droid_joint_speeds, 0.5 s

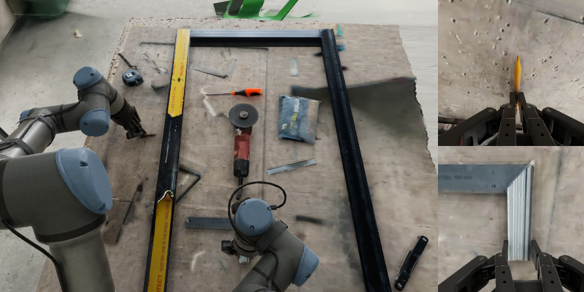R joints -40 -97 -136 -35 89 46, 355 -91 23, 2 0 -100, 4 -100 0, 32. L joints -75 -134 -80 -58 72 -87, 747 275 20, 7 -31 -95, 98 21 0, 7. Camera 75 -35 1014, 54 4 -84, 6 -100 0

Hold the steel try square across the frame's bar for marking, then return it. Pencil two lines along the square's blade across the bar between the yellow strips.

[0.00, 0.00, 0.00, -0.01, 0.01, 0.00, 0.25, 0.00, 0.00, 0.00, 0.00, 0.00, 0.00, 0.55]
